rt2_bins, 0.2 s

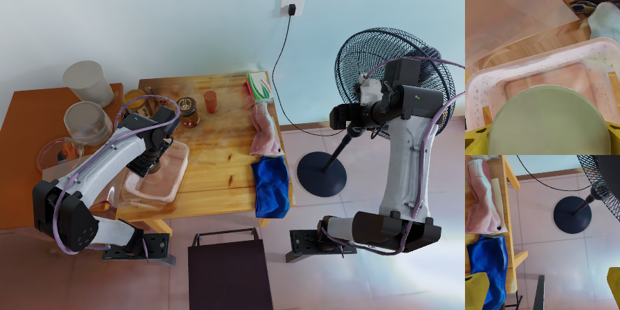R 276 -352 316, 47 1 -88, 1 -100 -1, 94. L 245 261 170, 21 37 -91, 87 -50 0, 74. Camera -132 -3 900, 47 -1 -89, -2 -100 0

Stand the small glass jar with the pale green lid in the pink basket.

0 128 128 128 128 128 128 0 126 128 128 128 128 128 66
